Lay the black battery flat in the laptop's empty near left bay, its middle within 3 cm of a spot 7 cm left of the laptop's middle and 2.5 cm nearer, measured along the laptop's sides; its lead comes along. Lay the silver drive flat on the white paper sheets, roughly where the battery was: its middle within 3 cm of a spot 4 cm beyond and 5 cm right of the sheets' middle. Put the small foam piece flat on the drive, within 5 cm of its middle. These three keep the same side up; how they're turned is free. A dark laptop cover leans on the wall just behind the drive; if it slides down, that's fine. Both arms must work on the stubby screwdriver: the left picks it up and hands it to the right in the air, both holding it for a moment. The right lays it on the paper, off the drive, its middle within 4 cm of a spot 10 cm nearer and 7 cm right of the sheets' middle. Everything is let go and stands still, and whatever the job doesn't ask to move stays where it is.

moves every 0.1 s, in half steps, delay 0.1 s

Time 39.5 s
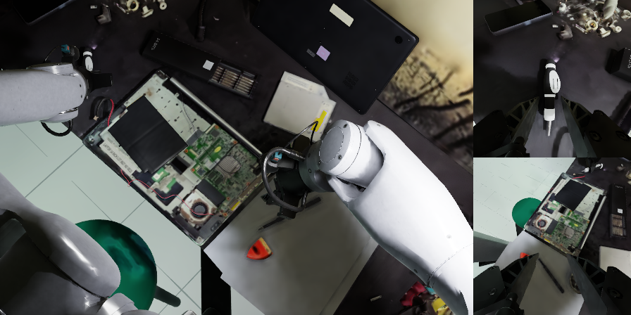C571 R510740319454588510522500598045e572656248 L415776389495585552600500509023e396656316

L499502499500500500478
L499500499500500500484
L499500499500500500484
L499500499500500500484
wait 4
L499484499
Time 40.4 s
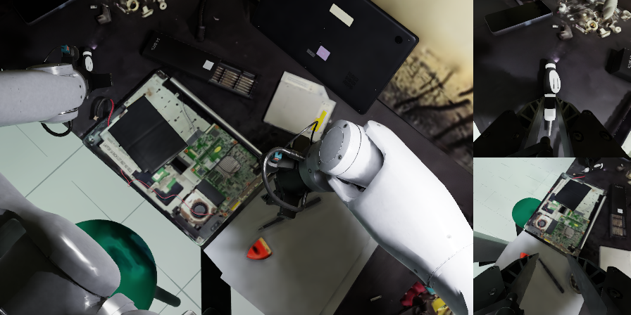C571 R510740319454588510522500598045e572656248 L415776389496585553600500509017e396655316

L500468500
L504444502501514501490
L507428499501528501490
L500446500501520501490
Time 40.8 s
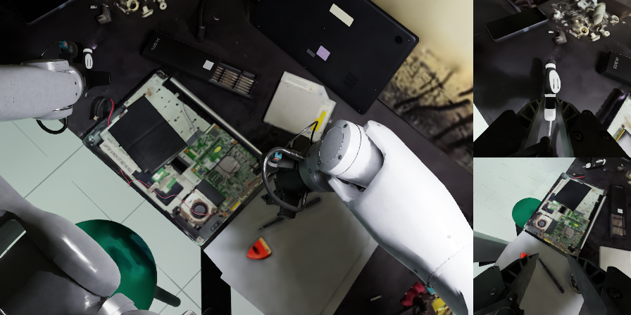C571 R510740319454588510522500598045e572656248 L417767387501585552600499499017e395647315

R499500499 L511454488501522501490
L532454469500534500490
L520462480501524501490
L524478473501522501490
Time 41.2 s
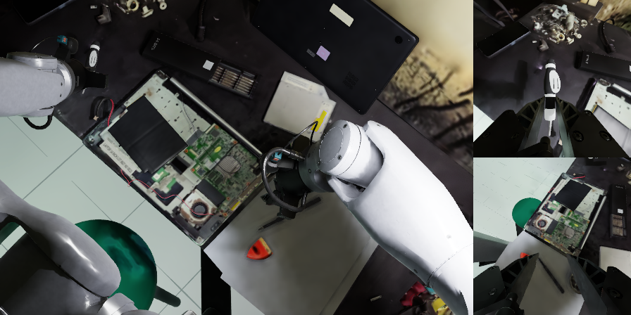C571 R509740319454588510522500598045e572656248 L420759383510585552598500482017e396637314

L542484460500532500490
L533488468500524500490
R500502500 L532490469501524501490
L544490459501532501490
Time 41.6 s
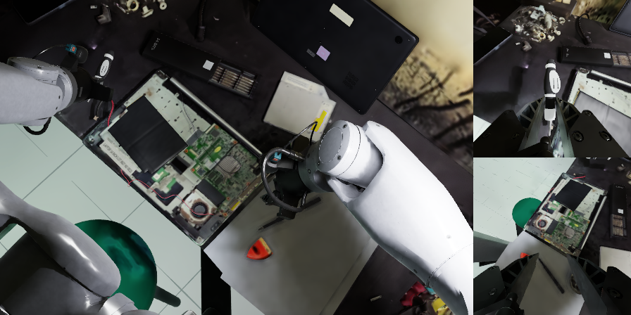C571 R509740319454588510522500598045e572656248 L427757376519585549593500463017e396632313

L535492467500524500490
L533492468501524499490
L544492459501532499490
L535494467500524500490
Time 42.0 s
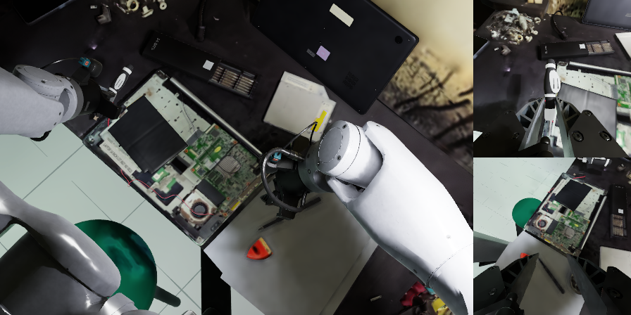C571 R509740319454588510522500598045e572656248 L436756367530585544583500444017e397630312

L534492470500524500490
L545490460501532499490
L536492468501524499490
R500502500 L536492468500524500490
